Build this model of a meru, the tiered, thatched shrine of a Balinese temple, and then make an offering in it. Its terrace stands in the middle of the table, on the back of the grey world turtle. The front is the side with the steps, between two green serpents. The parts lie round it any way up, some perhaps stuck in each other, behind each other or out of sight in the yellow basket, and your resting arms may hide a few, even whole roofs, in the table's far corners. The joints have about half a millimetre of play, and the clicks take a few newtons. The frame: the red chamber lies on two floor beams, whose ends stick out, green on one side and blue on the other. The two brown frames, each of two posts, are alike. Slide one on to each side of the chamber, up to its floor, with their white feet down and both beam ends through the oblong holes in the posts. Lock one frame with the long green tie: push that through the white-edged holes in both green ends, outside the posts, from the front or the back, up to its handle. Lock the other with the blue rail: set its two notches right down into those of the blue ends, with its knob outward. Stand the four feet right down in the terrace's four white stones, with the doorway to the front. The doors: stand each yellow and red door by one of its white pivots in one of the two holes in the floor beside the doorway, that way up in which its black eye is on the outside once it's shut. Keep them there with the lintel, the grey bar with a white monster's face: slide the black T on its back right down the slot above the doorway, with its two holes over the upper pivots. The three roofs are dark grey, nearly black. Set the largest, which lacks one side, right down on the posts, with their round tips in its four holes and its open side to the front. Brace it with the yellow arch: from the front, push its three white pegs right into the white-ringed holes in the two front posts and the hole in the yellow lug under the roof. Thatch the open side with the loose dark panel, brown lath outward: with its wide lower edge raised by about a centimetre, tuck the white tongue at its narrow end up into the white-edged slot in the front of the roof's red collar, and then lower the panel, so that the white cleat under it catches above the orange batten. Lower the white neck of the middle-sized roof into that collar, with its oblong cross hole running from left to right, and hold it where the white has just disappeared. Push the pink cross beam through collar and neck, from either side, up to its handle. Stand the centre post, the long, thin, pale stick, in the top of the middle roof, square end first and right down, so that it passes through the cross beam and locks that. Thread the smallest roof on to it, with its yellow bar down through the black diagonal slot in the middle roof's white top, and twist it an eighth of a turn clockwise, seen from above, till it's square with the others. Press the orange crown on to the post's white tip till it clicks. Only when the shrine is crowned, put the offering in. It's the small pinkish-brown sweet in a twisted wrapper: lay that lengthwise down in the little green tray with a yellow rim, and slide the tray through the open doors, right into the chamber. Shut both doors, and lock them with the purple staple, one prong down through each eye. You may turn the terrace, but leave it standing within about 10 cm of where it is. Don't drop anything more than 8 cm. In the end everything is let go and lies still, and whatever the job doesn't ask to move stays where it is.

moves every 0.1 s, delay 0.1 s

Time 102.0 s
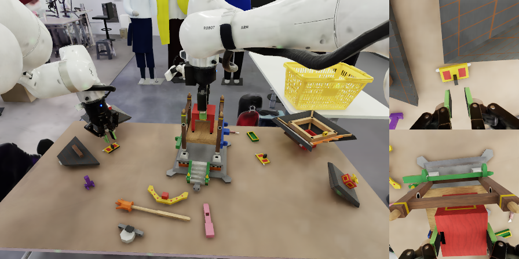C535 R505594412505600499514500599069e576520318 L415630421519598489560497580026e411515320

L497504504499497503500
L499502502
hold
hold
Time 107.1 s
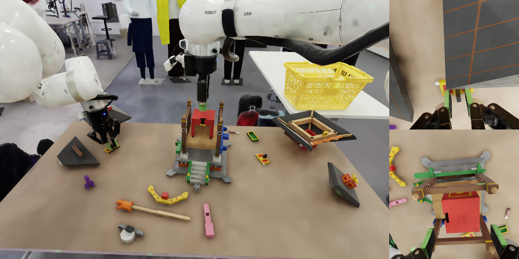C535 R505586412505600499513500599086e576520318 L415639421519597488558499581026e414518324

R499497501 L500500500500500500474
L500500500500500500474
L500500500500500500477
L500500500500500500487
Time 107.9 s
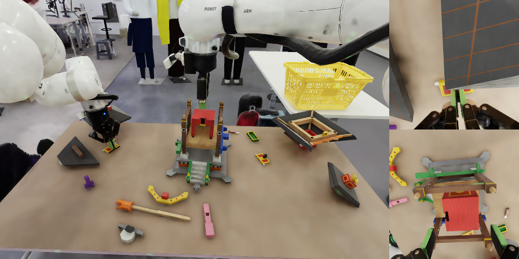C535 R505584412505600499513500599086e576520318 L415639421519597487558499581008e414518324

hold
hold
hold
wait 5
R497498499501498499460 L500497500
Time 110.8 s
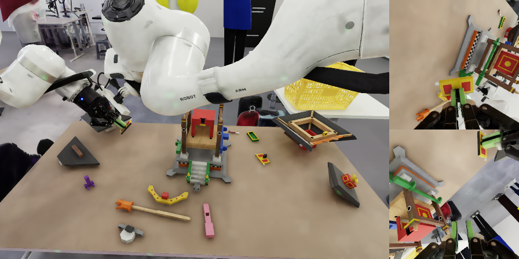C535 R466574403498574567421458545017e572513302 L437603409577563489563428530008e399509310

R480505494510485496500 L512481495506510486493
R483507494509487496500 L512480495506510487493
R487506496508489497500 L511482496505508489493
R490505497506492498500 L508486497504506491493
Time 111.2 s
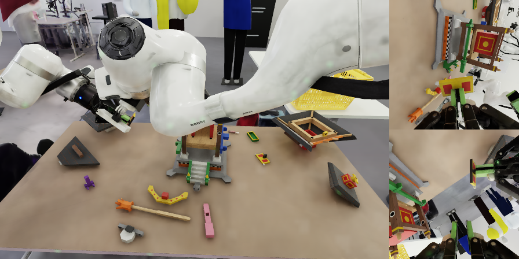C535 R459576401489565575412458523017e572513301 L442596406586549482551416516008e399510312

R491505497505493498500 L507489498503505493493
R492504497504494498500 L505491499503505494493
R492504497504494499500 L504492500502504495493
R494504499503495499500 L503493499502503495493
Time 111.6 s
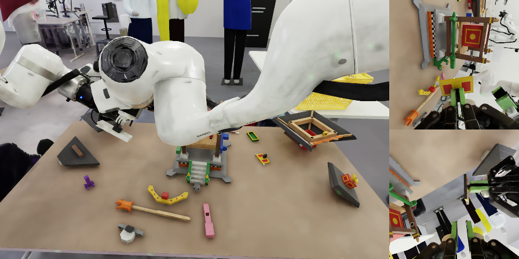C535 R455577399483561577409460512017e571513301 L445592404588542479544411509008e400511313

R495504499503496499500 L503493499502503496493
R495504498503496499500 L503493499501503496493
R494504497503496499500 L504493500502503496493
R497504498502497499500 L502495501501502497493
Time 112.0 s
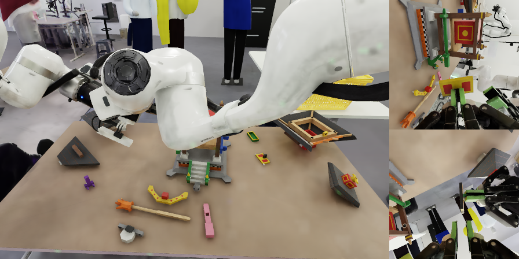C535 R452579399480558579408461505017e571514302 L446590404590537476539408505008e400511315

R499502500 L501497501
L500497501
L500498502
L500498501
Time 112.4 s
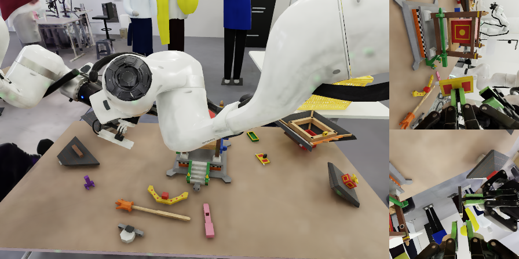C535 R452579399479558579408462503017e571514302 L446590404590537476539408504008e400511315

hold
hold
hold
R500503502
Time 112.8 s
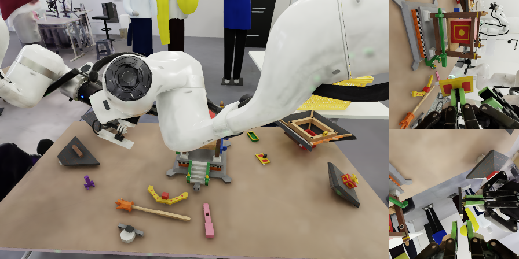C535 R452579399479558579408462503017e570514302 L446589404590536475539408504008e400512315

R499505505500500501500
R497508510501499502500
R496508512
R497507511
R497504507
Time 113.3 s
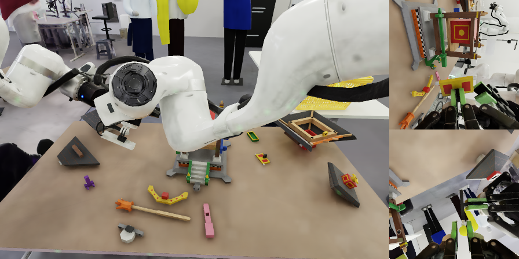C535 R452583403477557579408460502017e569515304 L446589404590536475539408504008e400512315

R497503505
R497504506
R497504507
R497504507
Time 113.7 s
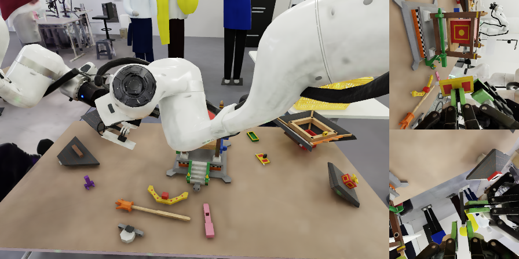C535 R451584405477557579408460502017e568517305 L446589404590536475539408504008e400512315

R498503505
R498502504
R498501503
R498501503
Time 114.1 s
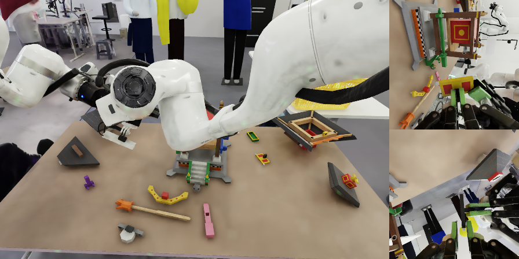C535 R450585406477556579408460502017e567517306 L446589404590536475539408504008e400512315

R499501502
R499500501500499501483
R499500501500499501483
R500500501500500500486
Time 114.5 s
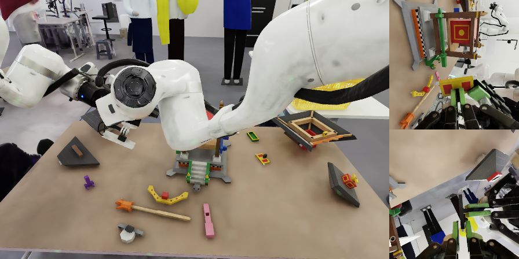C535 R450585406476556579409459501006e567518307 L446589404590536475539408505008e400512315

R501501501500501500494
R501501500500500500494
R500501501500500500495
R500500501
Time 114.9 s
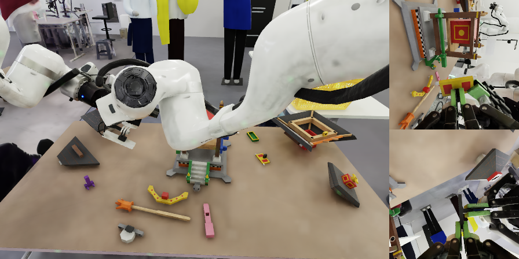C535 R450585406477556579409459502006e567518307 L446589404590536475539408505008e400512315

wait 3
R501500500
R501500500
hold
hold
L499500500500500500514
L499500500500500500505
L499500500500500500505
R497498498
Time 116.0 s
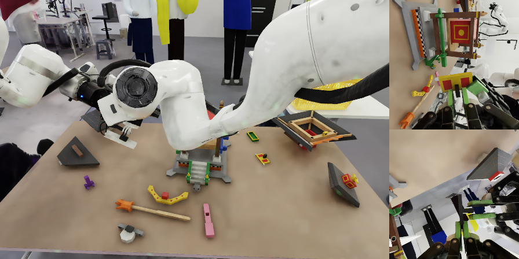C535 R451585407477556579409460502006e567518307 L446589404590536475538408505012e400512315

R497498498 L502501500
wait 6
L497499502
L494497503
L489495504
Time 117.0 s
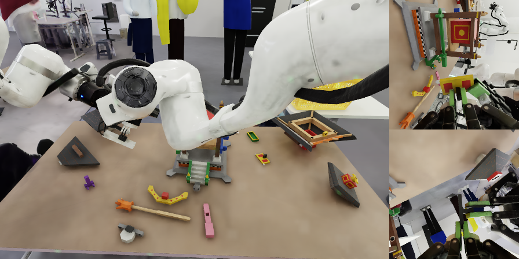C535 R450585407477556579409459502006e567518307 L445589404590537476539408505012e400512316

L487494503
L488495503
L491496502
L494497501
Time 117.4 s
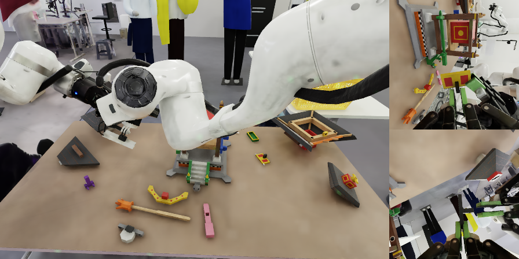C535 R450585407477556579409459502006e567518307 L441587405590536476539408505012e399512316

L493497501
L493497502
L492497502
L493497501
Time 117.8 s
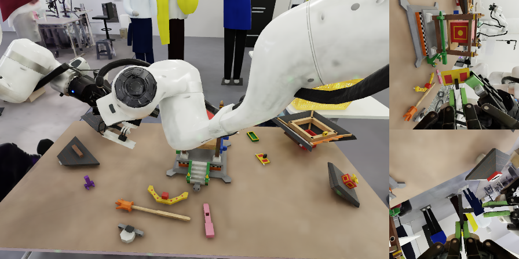C535 R450585407477556579409459502006e567518307 L438586406590536476539408505012e399512317

L496498500
hold
hold
hold
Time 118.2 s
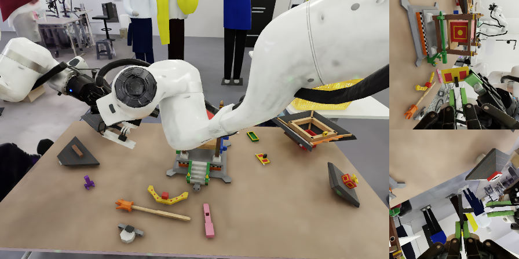C535 R450585407477556579409460502006e568517306 L437586406590536475538408505012e399513317

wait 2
R505501497500500499495
R510501495500500497495
R523502488501498495495
R531501484501497493495
R523502488501498496495
R521501487500497497495
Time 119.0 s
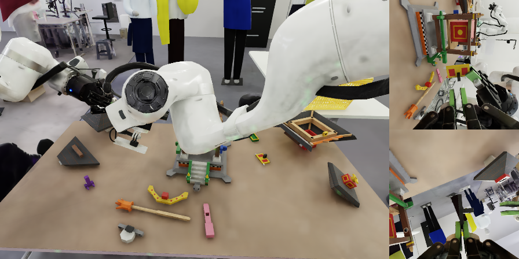C535 R460586402479557579406467499006e573513301 L437585406590536475539408505012e399513318

R523503484500495495495
R529502482500495495495
R528498481501494496495
R526500480501493496495
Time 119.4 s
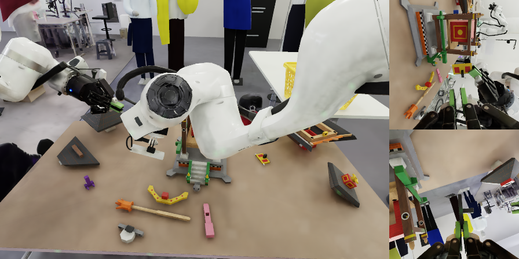C535 R469586395478558578404473492006e580508295 L437585406590536475539408505012e399513318

R526500482500495497495
R529497483501497497495
R530499484502498496495
R529500485502498496495
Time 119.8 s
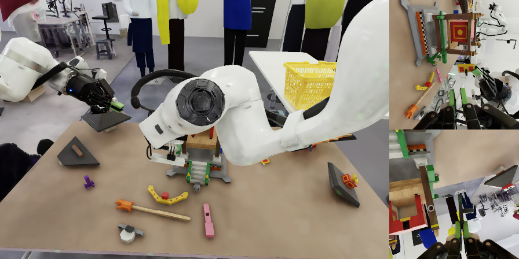C535 R480586389477558578403478487006e588505287 L437585406590536475539408505012e399513318

R531501491503500495495
R534504496503502494495
R530505498503502494495
R523506506503502494495
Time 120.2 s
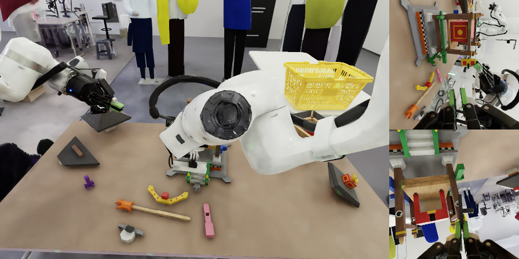C535 R492587386482557580402486488006e593504281 L437585406590536475539408505012e399513318

R518510514502503493495
R514511515501503494495
R504507512501501496495
R499505511501501497495
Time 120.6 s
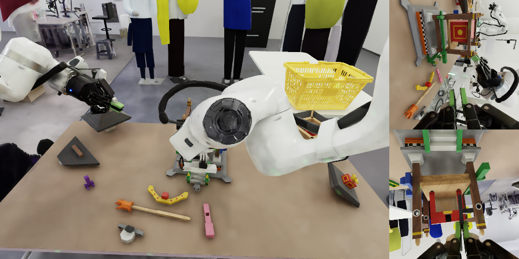C535 R498590392490556582401494491006e592504283 L437585406590536475539408505012e399513318

R498508512500501497495
R498506511
R499503508500500498495
R500502505
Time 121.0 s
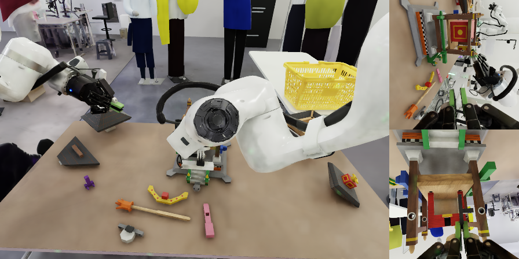C535 R497592396492557582400497493006e590505286 L437585406590536475539408505012e399513318

R499504505
R498504505
R497504506500499499495
R498502505
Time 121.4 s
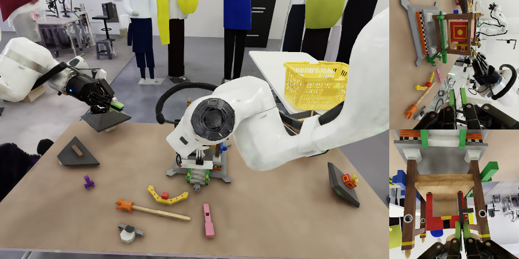C535 R496594398493557582400498492006e589505288 L437586406590536475539408505012e399513318

R499501502
hold
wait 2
R500501500
R501502501
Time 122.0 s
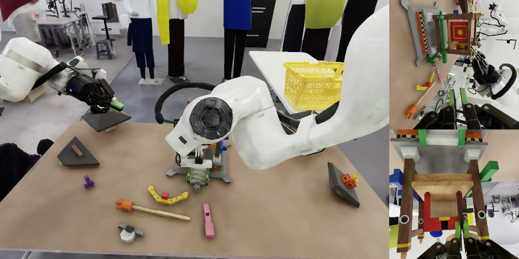C535 R496594398493557582400498492006e588505289 L437586406590536475539408505012e399513318

R501504502500501499495
R500505503
R499504503
R500503502
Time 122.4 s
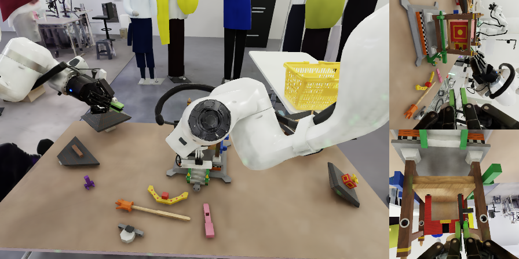C535 R496596399494557582400499493006e587506290 L437586406590536475539408505012e399513318

R501503501
R500504501
R500504501
R500505500
